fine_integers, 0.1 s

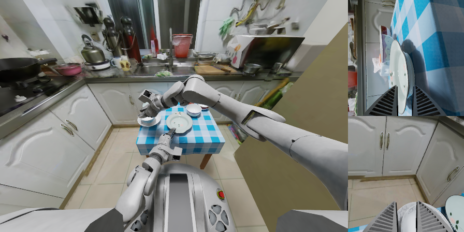R 507 238 130, 34 71 -62, 94 -23 25, 35. L 439 25 38, 90 -30 -32, -30 11 -95, 27. Base. Head 0 42. Camera 41 25 535, 74 0 -67, 1 -100 0
50692,23777,12975,-19146,-16930,-11432,3451,43884,2541,3837,-12251,17263,-12243,2677,0,0,0,-4,7394

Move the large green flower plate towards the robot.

50706,23774,12993,-19143,-16930,-11462,3580,45024,2109,3561,-12242,17255,-12252,2745,-8,-16,-3,0,7388
